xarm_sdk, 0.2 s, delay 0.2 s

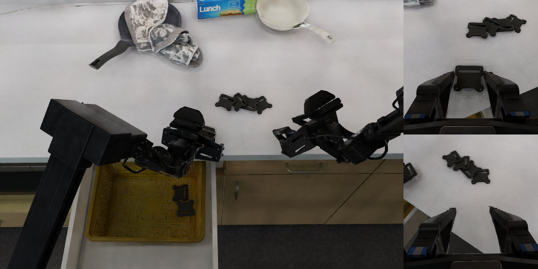R 454 -186 67, 67 41 -62, 54 -84 1, 58. L 466 21 30, 76 -31 -56, -37 -93 2, 49. Camera -15 15 845, 50 1 -87, -1 -100 -2
right.set_servo_cartesian([454.4, -186.2, 66.7, 178.8, -51.6, 33.3])
right.set_gripper_position(736)
left.set_servo_cartesian([465.7, 21.1, 29.8, 178.3, -55.7, -20.3])
left.set_gripper_position(621)

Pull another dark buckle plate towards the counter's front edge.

right.set_gripper_position(752)
left.set_servo_cartesian([455.8, 91.7, 21.9, 183.2, -56.8, -23.7])
left.set_gripper_position(402)
